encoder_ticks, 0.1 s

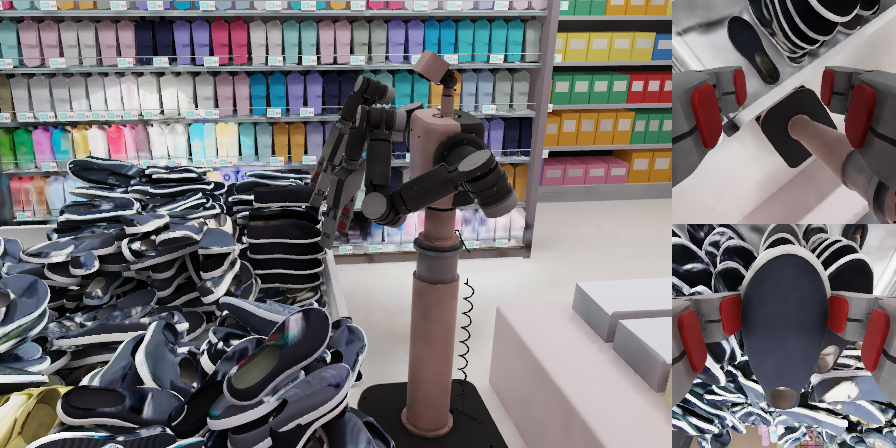R joints -19 110 -153 104 51 -133 96, 406 -154 400, 39 0 -92, -1 100 0, 69. L joints -146 -107 133 -115 -52 132 -58, 357 107 364, 14 -34 -93, -59 -78 20, 85. Camera 525 1774 1015, -10 -93 -34, -99 10 0
1837,3297,307,3235,2623,539,3143,69,383,829,3564,739,1460,3551,1387,85

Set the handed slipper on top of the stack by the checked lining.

1834,3292,308,3241,2621,540,3140,20,384,826,3556,748,1462,3552,1365,86
